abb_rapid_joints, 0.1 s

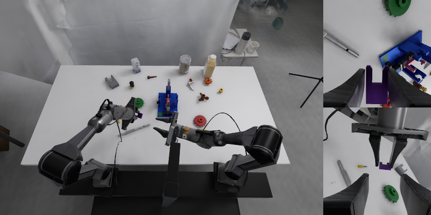R joints 70 87 -23 -12 -49 -30, 190 40 188, 42 89 -18, 77 -24 60, 39. L joints -23 70 -44 -15 37 -80, 265 151 149, 42 -33 -84, 79 -32 52, 25. Camera -173 38 927, 52 -2 -85, -1 -100 2
T_ROB_R: MoveAbsJ [69.8,87.3,-22.7,-12.1,-48.7,-30.3], vmax, fine, tool0;
T_ROB_R: g_MoveTo 38.5;
T_ROB_L: MoveAbsJ [-23.3,70.0,-43.9,-14.8,36.9,-79.8], vmax, fine, tool0;
T_ROB_L: g_MoveTo 25.0;

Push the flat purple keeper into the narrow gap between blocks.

T_ROB_R: MoveAbsJ [71.5,88.6,-21.8,-13.1,-51.0,-31.7], vmax, fine, tool0;
T_ROB_R: g_MoveTo 39.5;
T_ROB_L: MoveAbsJ [-26.5,63.4,-38.9,-19.5,33.7,-80.8], vmax, fine, tool0;
T_ROB_L: g_MoveTo 0.0;
